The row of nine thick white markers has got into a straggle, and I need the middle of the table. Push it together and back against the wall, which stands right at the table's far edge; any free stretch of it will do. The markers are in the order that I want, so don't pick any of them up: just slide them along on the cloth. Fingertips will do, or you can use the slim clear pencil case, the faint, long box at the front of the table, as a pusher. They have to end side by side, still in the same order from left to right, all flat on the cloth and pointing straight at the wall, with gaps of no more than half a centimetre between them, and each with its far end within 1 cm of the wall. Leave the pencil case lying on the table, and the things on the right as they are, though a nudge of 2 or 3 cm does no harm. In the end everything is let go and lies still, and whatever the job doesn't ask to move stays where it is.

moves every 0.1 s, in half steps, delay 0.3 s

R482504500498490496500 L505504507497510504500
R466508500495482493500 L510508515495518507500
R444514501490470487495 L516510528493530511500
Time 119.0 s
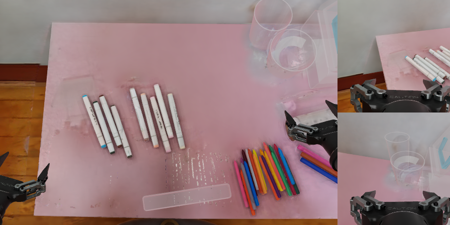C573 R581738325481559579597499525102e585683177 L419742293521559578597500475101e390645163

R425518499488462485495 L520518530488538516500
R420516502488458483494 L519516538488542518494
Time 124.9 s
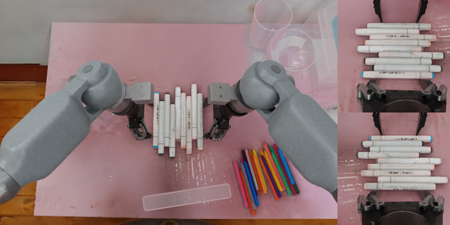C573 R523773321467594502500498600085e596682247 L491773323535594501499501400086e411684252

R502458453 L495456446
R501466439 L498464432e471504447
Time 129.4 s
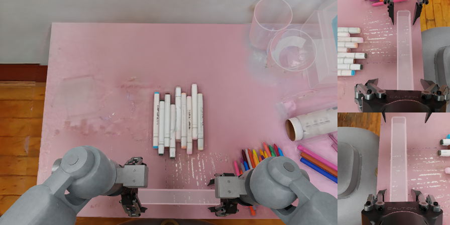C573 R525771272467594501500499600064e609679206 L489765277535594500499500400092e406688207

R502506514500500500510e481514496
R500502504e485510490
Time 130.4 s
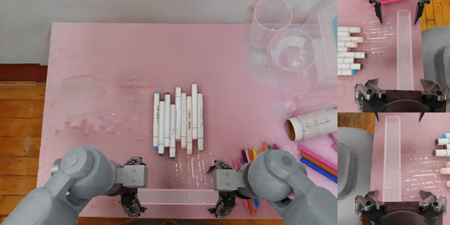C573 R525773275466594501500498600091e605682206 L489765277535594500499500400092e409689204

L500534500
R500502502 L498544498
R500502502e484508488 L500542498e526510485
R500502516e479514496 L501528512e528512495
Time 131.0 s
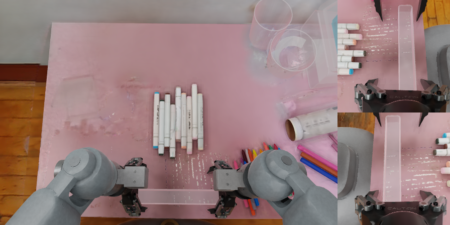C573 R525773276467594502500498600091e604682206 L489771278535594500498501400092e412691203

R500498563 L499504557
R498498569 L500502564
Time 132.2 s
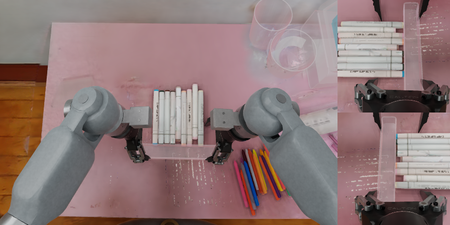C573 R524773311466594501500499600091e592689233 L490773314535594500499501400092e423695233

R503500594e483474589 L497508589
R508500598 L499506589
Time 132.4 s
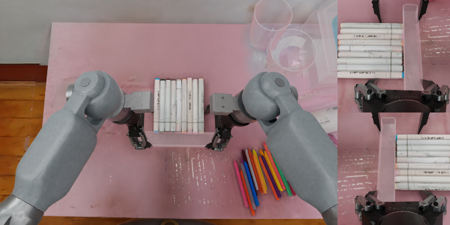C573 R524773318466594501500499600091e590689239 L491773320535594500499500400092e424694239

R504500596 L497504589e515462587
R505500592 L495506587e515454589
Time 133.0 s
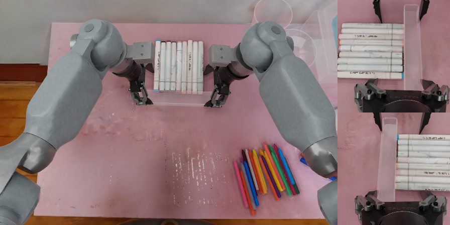C573 R524773348466594501499498600091e578681266 L491773351535594500498501400092e433683267

R510500535 L495506529e508470535
R504502518 L494506513e496482519
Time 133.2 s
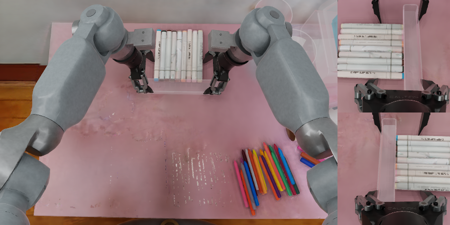C573 R523773354466594501500498600091e575678271 L491773357535594500498501400092e436680272

R501500508 L489502505
L494502501
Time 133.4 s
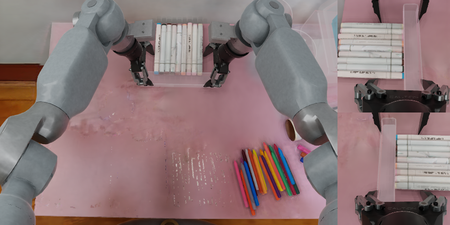C573 R524773359466594501500499600091e572674276 L492773361536593500499500400092e439677277

L496502500
L496502500
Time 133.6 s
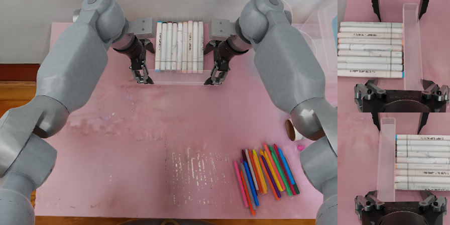C573 R524773359466594501500499600091e572674277 L491773362535594500499500400092e439675279

L496502500
L496502500
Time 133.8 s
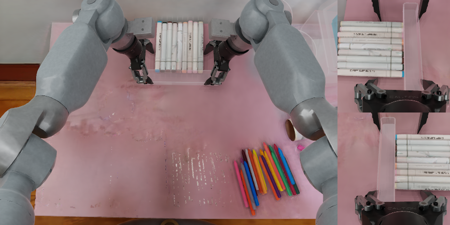C573 R524773360466594501500499600092e571674278 L491773362535594500499500400092e439675279

L496502500
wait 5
R501498490 L501500490
R500498480 L502498480
R501476476500500500507 L504470479502502498507
R501454476498500500507 L506442487502502498507
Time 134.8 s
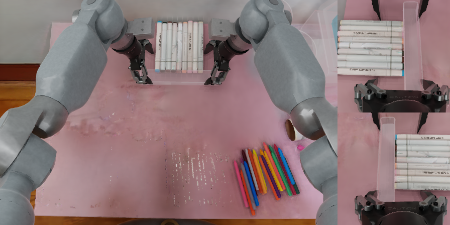C573 R524773360467594502500498600092e572674277 L490774361534594500500500400092e438676278

R507438475500498500508 L500430484502502498507e442494487
R510440465e567492474 L497432472e433492482
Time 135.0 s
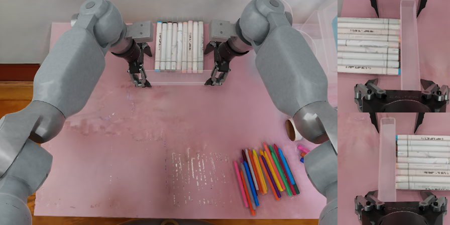C573 R525772358467594502501498600092e574675275 L489773359534594500500500400093e436677276

R523452445e582492460 L476444453
R536462431 L478450438
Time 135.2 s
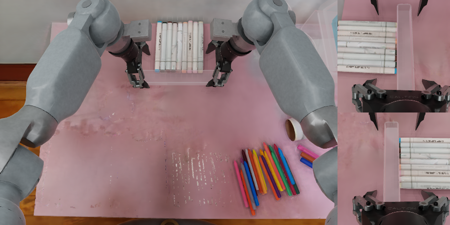C573 R525764356467594502501498600098e580675272 L489766357535594500500500400099e429678274

R528472432 L481460442
R519476443 L486462455
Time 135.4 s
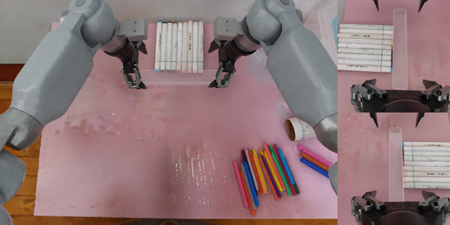C573 R527760353467594502501498600100e586674270 L486762354534594500500500400100e424677272

R508486467e536490480 L497476476e466490486
R504498483e519490494 L505490491e482490500
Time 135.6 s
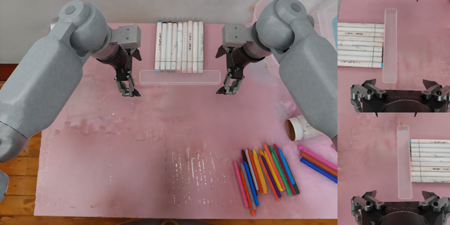C573 R531756347467594502501498600100e593674265 L483758347534594500500500400101e417678267

R501504494 L506494501
R501504494 L506494501
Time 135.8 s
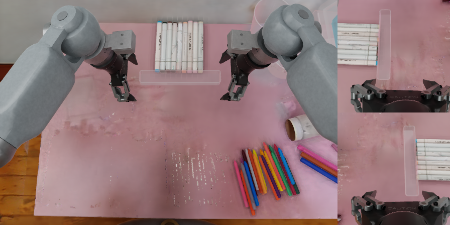C573 R532754343467594502500498600100e597674262 L481755344535594500500500400101e413678264

R501504494 L506494501
R501504494 L506494501
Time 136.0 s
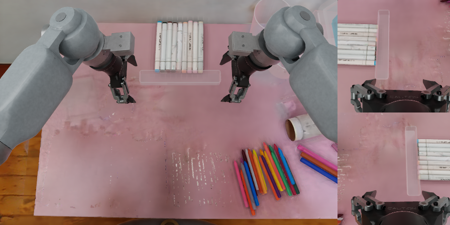C573 R533753342467594502500498600100e599673262 L481755343535594500499500400101e411677264

R500502496 L504496500
hold
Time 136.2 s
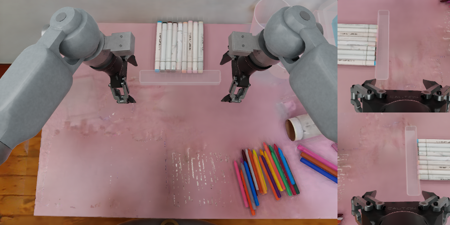C573 R533754342467594502500498600100e599673262 L481755343535594500499500400101e411677264

hold
hold
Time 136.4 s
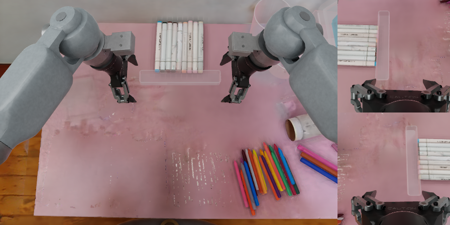C573 R533754341467594502500498600100e599673261 L481754343535594500499500400101e411677264

hold
hold
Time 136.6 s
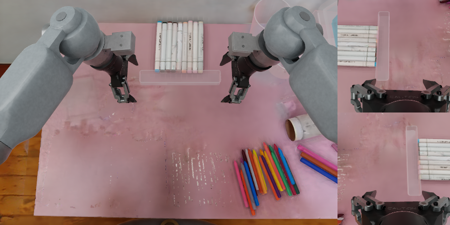C573 R533754341467594502500498600100e599673261 L482754343535594500499500400101e411677264

hold
hold
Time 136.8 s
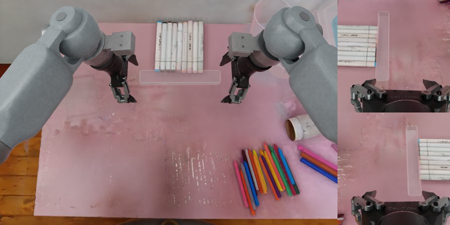C573 R533754341467594501500498600100e599673261 L482754343535594500499500400101e411677264

hold
hold
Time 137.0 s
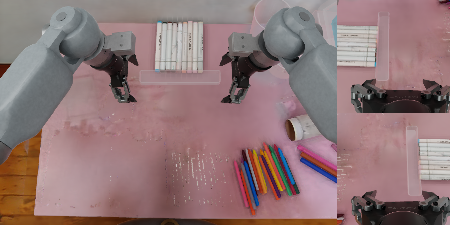C573 R533754341467594501500498600100e599673261 L482754343535594500499500400101e411677264

hold
hold
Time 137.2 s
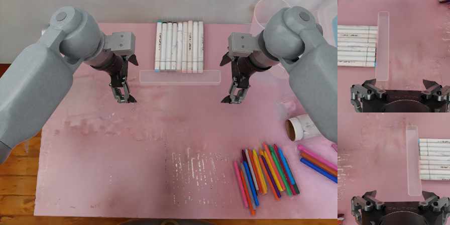C573 R533754341467594501500498600100e599673261 L482754343535594500499500400101e411677264

hold
hold
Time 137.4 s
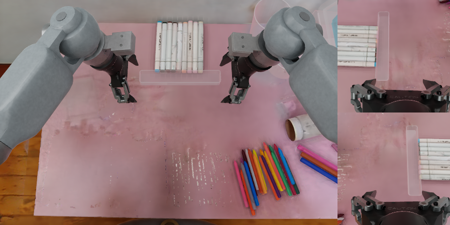C573 R533754341467594501500498600100e599673261 L482754343535594500499500400101e411677264

hold
hold
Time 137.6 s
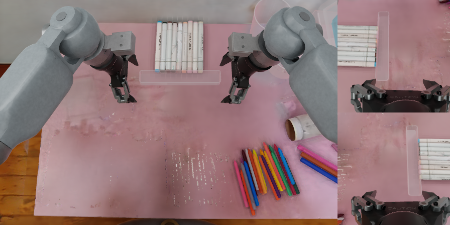C573 R533754341467594501500498600100e599673261 L482754343535594500499500400101e411677264

done
